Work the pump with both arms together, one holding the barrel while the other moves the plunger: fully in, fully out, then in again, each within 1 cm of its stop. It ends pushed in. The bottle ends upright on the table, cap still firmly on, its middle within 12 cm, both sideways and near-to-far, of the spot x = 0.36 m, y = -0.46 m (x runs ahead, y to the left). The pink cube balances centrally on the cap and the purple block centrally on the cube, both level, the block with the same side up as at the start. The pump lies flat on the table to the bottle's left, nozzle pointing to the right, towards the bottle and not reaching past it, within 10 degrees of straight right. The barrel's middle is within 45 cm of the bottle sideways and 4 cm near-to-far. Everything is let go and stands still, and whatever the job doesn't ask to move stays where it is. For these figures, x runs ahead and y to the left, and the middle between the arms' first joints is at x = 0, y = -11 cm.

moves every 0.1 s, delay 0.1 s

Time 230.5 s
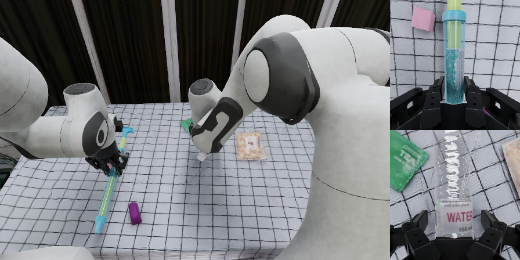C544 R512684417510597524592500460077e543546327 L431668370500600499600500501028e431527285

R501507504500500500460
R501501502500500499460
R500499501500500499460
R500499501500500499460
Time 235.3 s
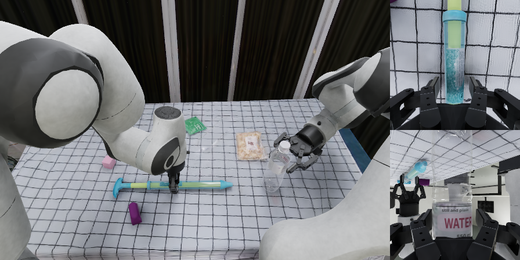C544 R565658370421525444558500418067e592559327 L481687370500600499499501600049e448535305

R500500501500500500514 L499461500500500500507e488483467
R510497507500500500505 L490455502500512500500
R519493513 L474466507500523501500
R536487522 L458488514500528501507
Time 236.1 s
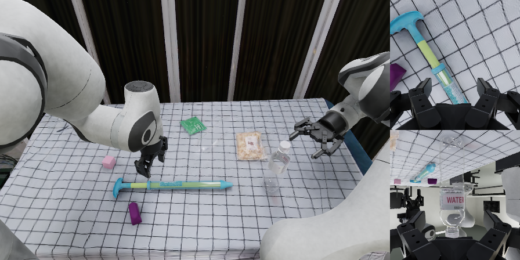C544 R586649380415526454548499412085e598565326 L462672377499600500556501583069e438530296

R543464480500527500500 L461501516500531500500
R532470485500523500500 L462502516500531500500
R527476488500519500500 L462501516500531500500
R519485492500513500500 L460502516499530500500
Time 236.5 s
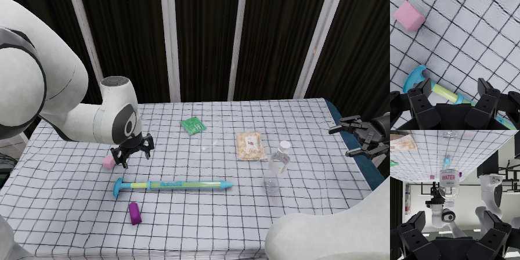C544 R605635373404525488512499401085e602553311 L445672384500600500588500547070e435531299

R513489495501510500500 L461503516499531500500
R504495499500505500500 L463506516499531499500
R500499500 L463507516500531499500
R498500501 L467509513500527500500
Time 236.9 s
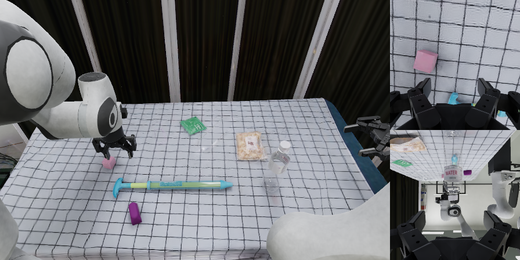C544 R610631371403525499501500400085e601550306 L428674391499600500600501501070e433533305

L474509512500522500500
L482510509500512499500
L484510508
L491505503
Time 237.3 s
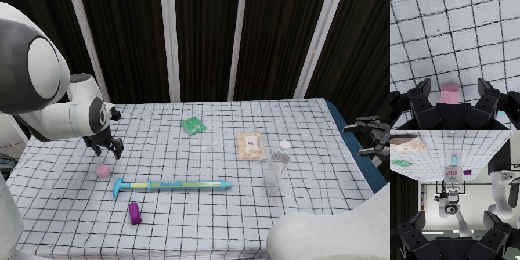C544 R610631371403525499501499400085e601550307 L417678395500600500597500475070e431536311

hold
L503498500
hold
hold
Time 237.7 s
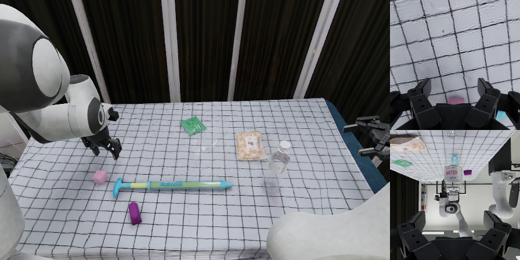C544 R610631371403525499501500400085e601550306 L416679396500600500597500475070e430536312

hold
L497500487
L494500474
L491500464
L491499465
L494499474
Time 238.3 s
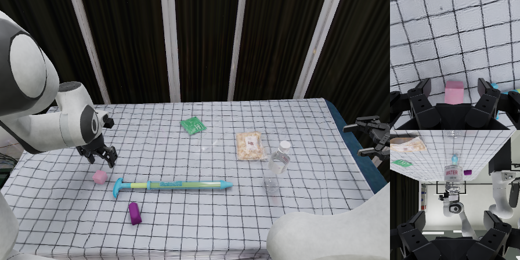C544 R610631371403525499501500400085e601550306 L414679385500600500597499475070e429533307

L495499483
L497500493
L498501498
hold
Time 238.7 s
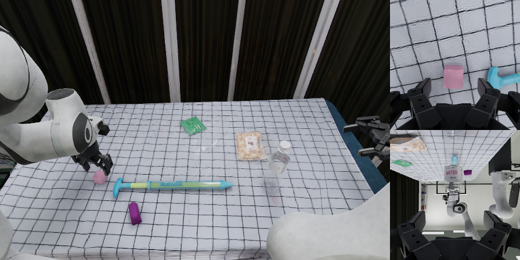C544 R610631371403525499501500400085e601550306 L412678378500600500597500475070e427531302

hold
L500505501
L499509501500501501500
L500513501500502500493
L500514502500503500493
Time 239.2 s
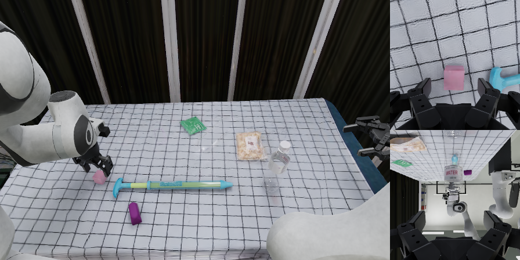C544 R610631371403525499501500400085e601550306 L412681378500600500597500474069e428532304

L500513501500502500494
L499512501
L500508501500501499460
L499506501500501499460
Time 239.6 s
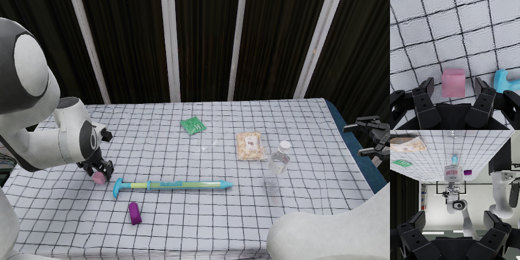C544 R610631371403525499501500400085e601550306 L412686378499600500596500471060e428534309

L499503501500500500460
L500501501500500500460
L501500501500500500461
L500500500500500500470
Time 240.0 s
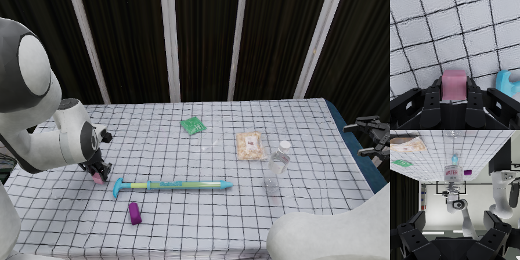C544 R610631371403525499501500400085e601550306 L412687378500600500596500471030e428535310

L500500500500500500470
L500500500500500500470
L502484500
L503469500
L518453496500504500490
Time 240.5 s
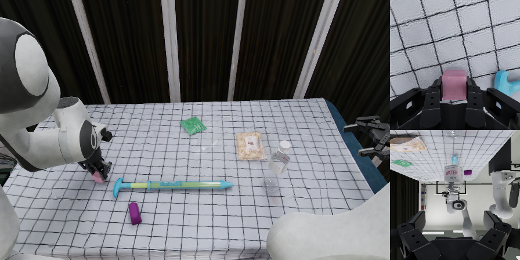C544 R610631371403525499501500400085e601550306 L412683379500600500596500471030e428534307

L530451492500507500490
L548462490500509500490
L553473490500510500490
L557479490499510501490
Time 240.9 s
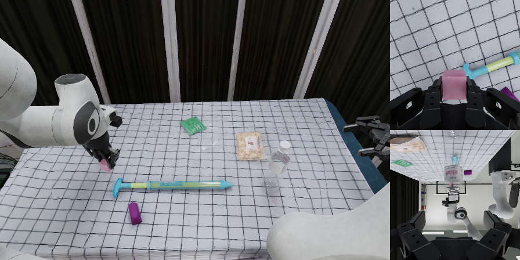C544 R610631371403525499501500400085e601550306 L427665377500600500591500460030e427527287

L556478490500510501490
L555475490500511500490
L554476490500511500490
L555477491499510500490
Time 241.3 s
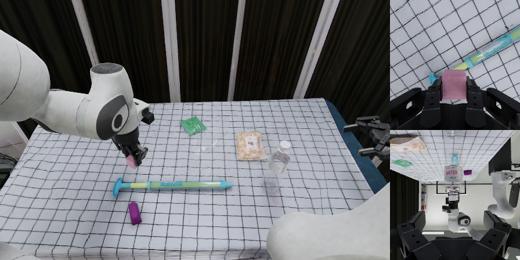C544 R610631371403525499501500400085e601550306 L452656373500600500583501445030e428526279

L557476492499510500490
L557476491499510500490
L556476491500510500490
L555476491500510499490
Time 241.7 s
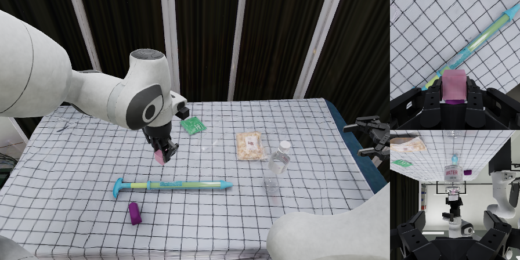C544 R610631371403525499501500400085e601550306 L476646370499600500573501432030e430526277

L555477491499510499490
L556479492499510500490
L558480494499510501490
L559481495500510500490
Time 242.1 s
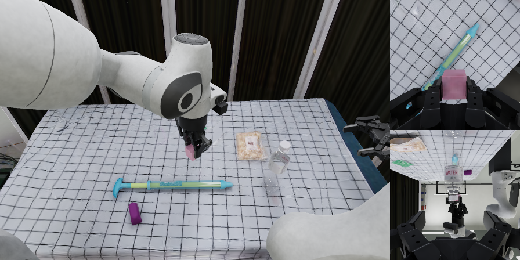C544 R610631371403525499501500400085e601550306 L500636366500600500561500421030e434526278

L558482497500511500490
L559486498499511500490
L560489500499510501490
L561492503500510501490
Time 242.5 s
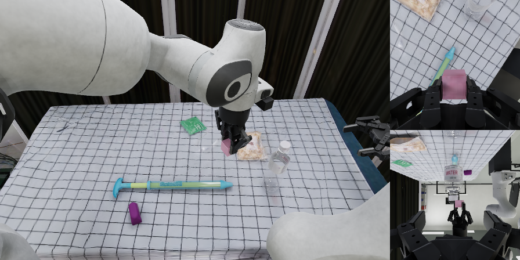C544 R610631371403525499501500400085e601550306 L526629365500600500547500412030e443528286

L561493504500510501490
L553496505500508500490
L545499506500505500490
L530500505e517514520
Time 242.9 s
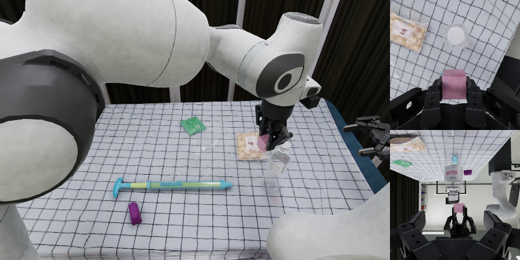C544 R610631371403525499501500400085e601550306 L550628366500600500535500406030e456534296

L522500504e512512517
L509499503
L502500501
hold
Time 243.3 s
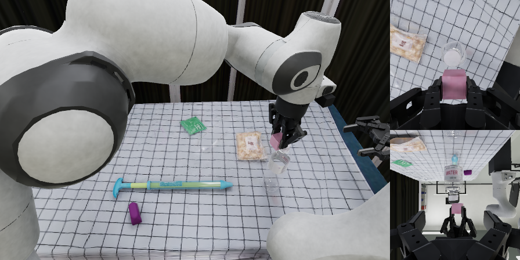C544 R610631371403525499501500400085e601550306 L558628368500600500534500406030e461538302

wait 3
L506500503
L513500507
L519502510
L519504510
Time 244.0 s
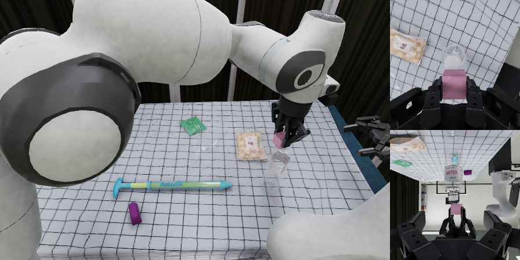C544 R610631371403525499501500400085e601550306 L561628369500600500534500406030e462540303

L513507507
L506508504
L502506502
L501504502
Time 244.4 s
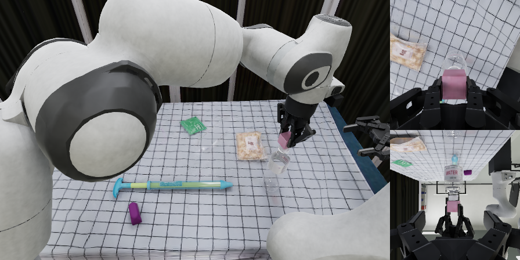C544 R610631371403525499501500400085e601550306 L565631371500600500534500406030e466544307

L501502501
hold
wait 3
L501501501500500500522
L501500500500500500522
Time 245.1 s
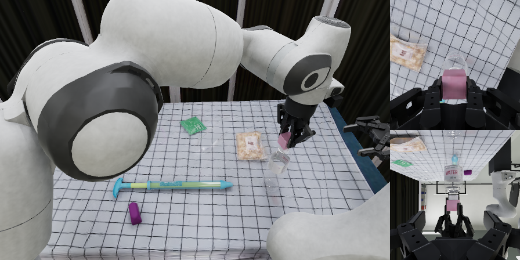C544 R610631371403525499501500400085e601550306 L565631372500600500534500406030e466544307

L500500500500500500530
L500499500500500500523
L499480500500500500514
L498462499500500500505
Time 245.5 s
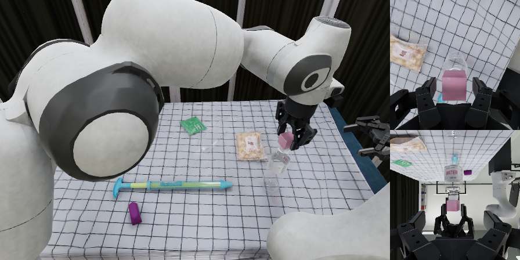C544 R610631371403525499501500400085e601550306 L565631372500600500534500406058e466543306

L474460493499502501500
L452474488499504501500
L437500486499512500505
L437511485500521498505
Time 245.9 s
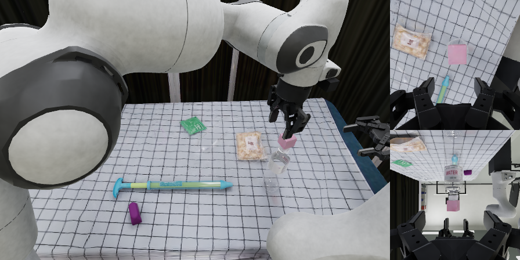C544 R610631371403525499501500400085e601550306 L552617369498600500528501404061e458536299

L440522483499523499506
L441525485500523499500
L444528486500523499500
L445530486500523499500
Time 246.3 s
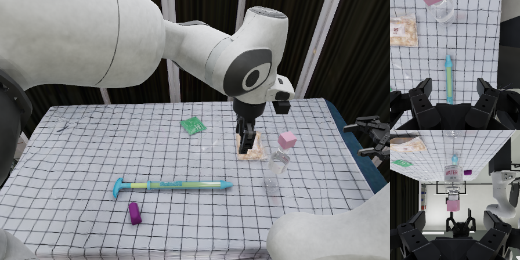C544 R610631371403525499501500400085e601550306 L527626363499600500494500400068e443528285

L444532486500523499500
L445532487500522499500
L445532487500522499500
L446532487500523499500
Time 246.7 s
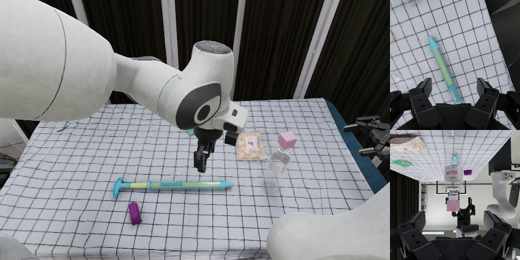C544 R610631371403525499501500400085e601550306 L503639357499600500460500408068e434526274

L445531487500523499500
L444531487500523499500
L445532488500523499500
L446534488500523499500
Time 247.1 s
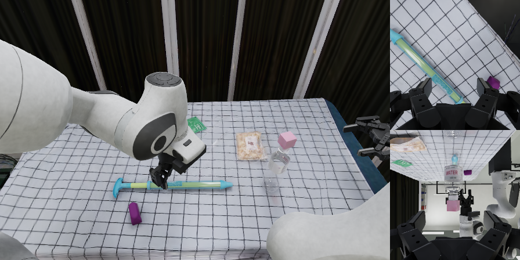C544 R610631371403525499501500400085e601550306 L480653351500600500430499428068e427526268

L447537489501523500500
L448538489501522500500
L457535491500517499500
L464532493500512499500
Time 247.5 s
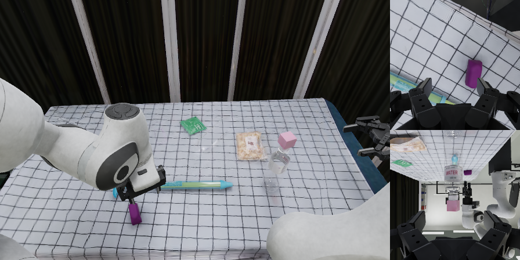C544 R610631371403525499501500400085e601550306 L459668346500600500411500455068e424526269

L477523497501506500500
L484517497
L494507499
L497503499
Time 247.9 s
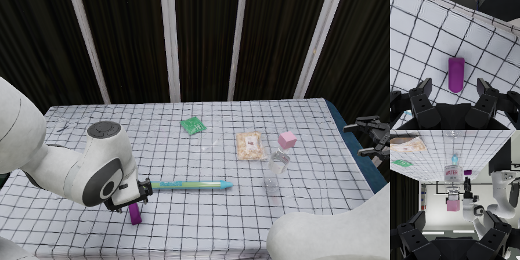C544 R610631371403525499501500400085e601550306 L450677344500600500408500462068e426526276

hold
hold
L500505499
L500510499
L500516499500502500500
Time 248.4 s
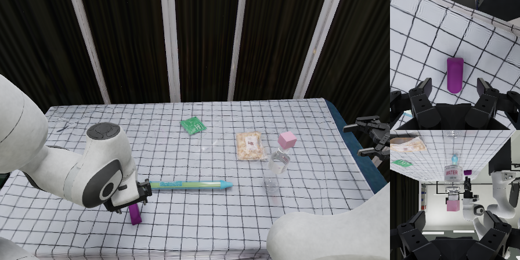C544 R610631371403525499501500400085e601550306 L449678344500600500407500462068e427526278

L500517499
L500515500500501500494
L501513501500501500494
L501509501500500500460
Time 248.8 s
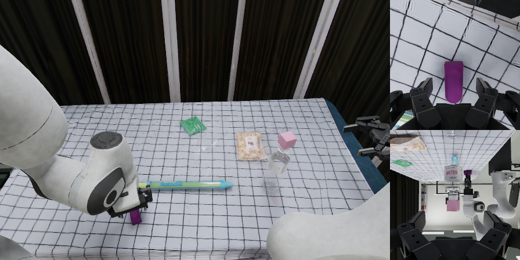C544 R610631371403525499501500400085e601550306 L449685344500600500407500464064e431527287

L501507500500500500460
L500503500500500500460
L500501500500500500460
L500500500500500500461
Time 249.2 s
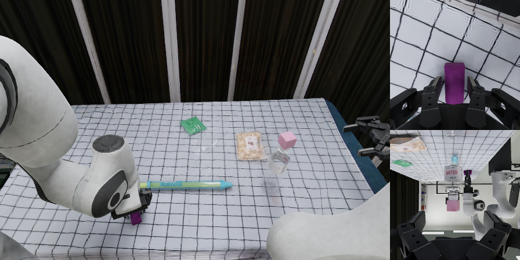C544 R610631371403525499501500400085e601550306 L450687344500600500407500464035e433528291

L500500500500500500470
L500500499500500500472
L500500499500500500472
L501484500500500500472
L502467501
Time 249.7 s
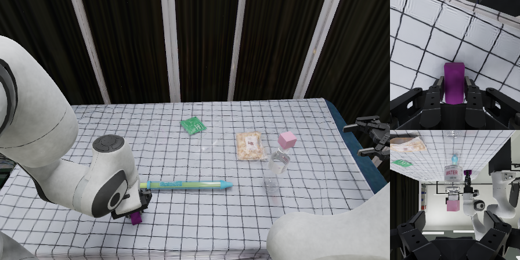C544 R610631371403525499501500400085e601550306 L450686344500600500407500464028e432528288

L513448505499492500490
L524443507499484500490
L543450512499483500490
L550458516499483500490
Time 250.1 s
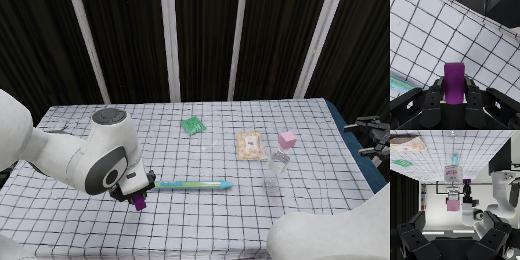C544 R610631371403525499501500400085e601550306 L457666347501600501413501450028e422526268

L551464518499483501490
L550462518499483501490
L550461517499482500490
L550461517499482500490
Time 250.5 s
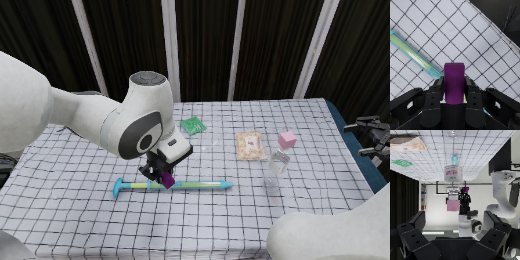C544 R610631371403525499501500400085e601550306 L479649355500600501429501429028e425526268

L550463517499483501490
L552463517499483501490
L554466516499483501490
L556468516499483500490
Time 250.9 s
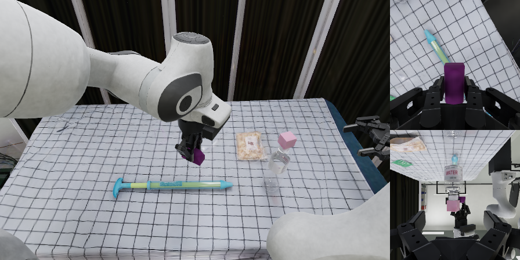C544 R610631371403525499501500400085e601550306 L500633363500600501451501413028e432526274

L559473514499483500490
L560476513499483501490
L562482511499483501490
L564486511500483501490
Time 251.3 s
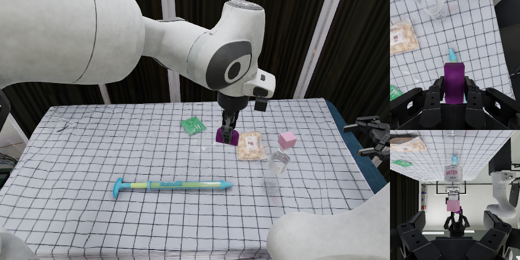C544 R610631371403525499501500400085e601550306 L525622369500600500476500403028e443528286

L557493508500487501490
L549497506500490501490
L534499504500495500490
L523499503
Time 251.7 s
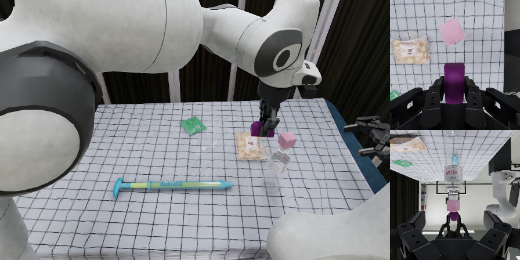C544 R610631371403525499501500400085e601550306 L548619372500600500493500400028e455534297

L509499500
L503499499
hold
hold
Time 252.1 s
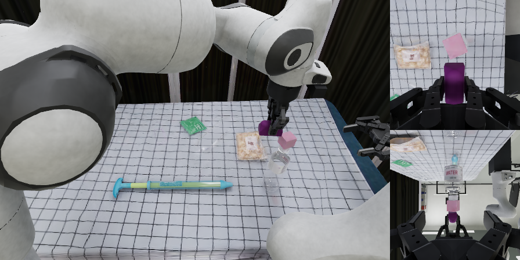C544 R610631371403525499501500400085e601550306 L552619373500600500494500400028e458537300

hold
L507499499
L514500499
L524501499
L528501498
L525502499
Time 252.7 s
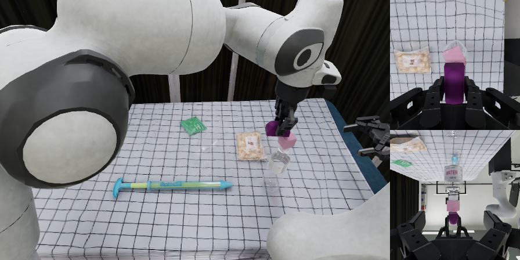C544 R610631371403525499501500400085e601550306 L558620372500600500494500400028e461539302

L520503500
L511506501
L506508500
L502506500
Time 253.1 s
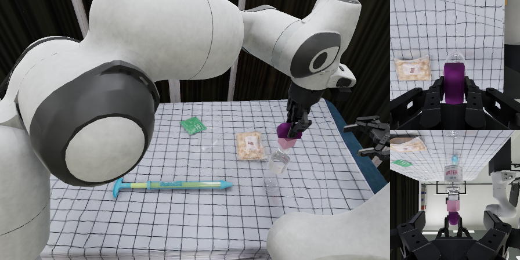C544 R610631371403525499501500400085e601550306 L565621372500600500494500400028e466543305

L502504500
L501503500
L501502500
hold
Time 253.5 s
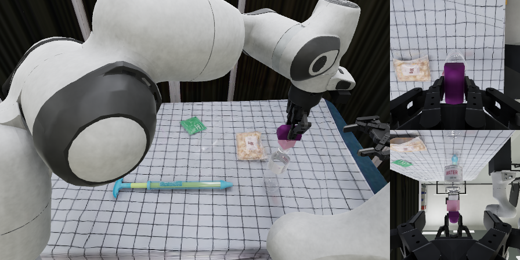C544 R610631371403525499501500400085e601550306 L565623372500600500494500400028e466543305

hold
hold
L501501500500500500526
L501500500500500500526
L501500500500500500534
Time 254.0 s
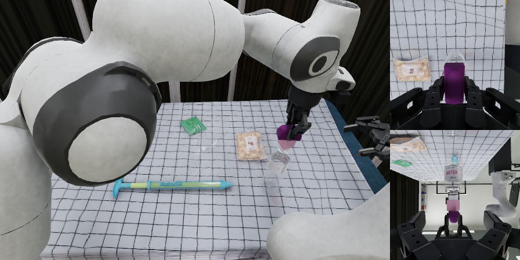C544 R610631371403525499501500400085e601550306 L565623372500600500494500400032e466543305

L501499500500500500526
L500486500500500500522
L500473500500500500514
L487459501499500500514
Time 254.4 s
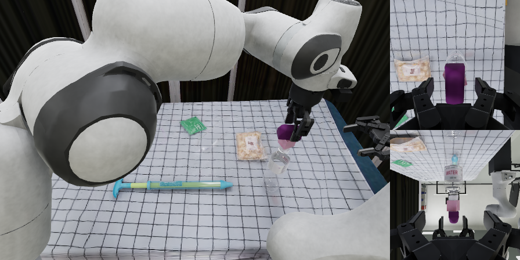C544 R610631371403525499501500400085e601550306 L566620372500600501494501400065e466543305

L476457501499500501509
L466470502499500500512
L465483501499500500506
L473495499499500500507
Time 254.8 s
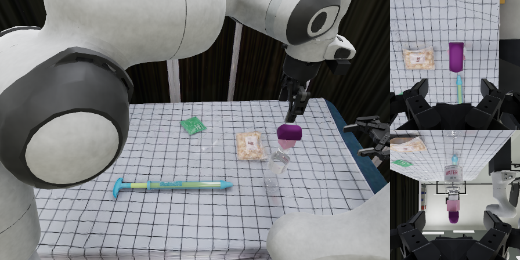C544 R610631371403525499501500400085e601550306 L556604373499600500494500400080e460538301

L483495500
L494497499
L497500499
hold
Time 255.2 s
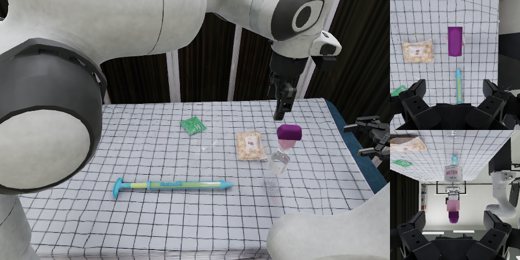C544 R610631371403525499501500400085e601550306 L550603373499600500494500400085e456535298

hold
hold
hold
hold
hold
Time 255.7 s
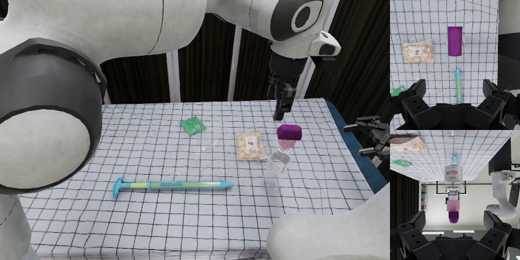C544 R610631371403525499501500400085e601550306 L550603373499600500494500400085e456535298

hold
hold
hold
hold
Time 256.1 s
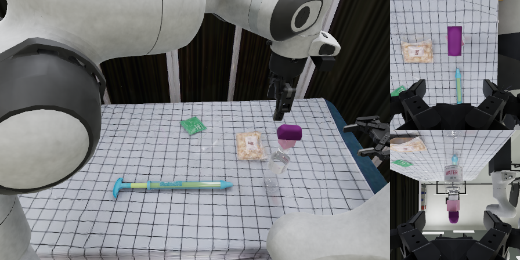C544 R610631371403525499501500400085e601550306 L549603373499600500494500400085e456535298

hold
hold
hold
hold
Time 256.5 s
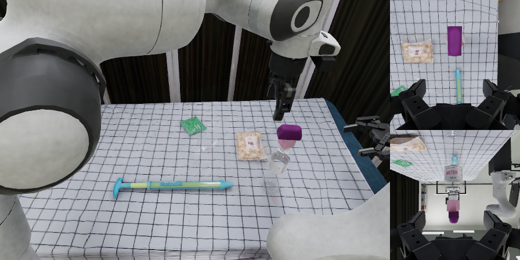C544 R610631371403525499501500400085e601550306 L549603373499600500494500400085e456535298

done
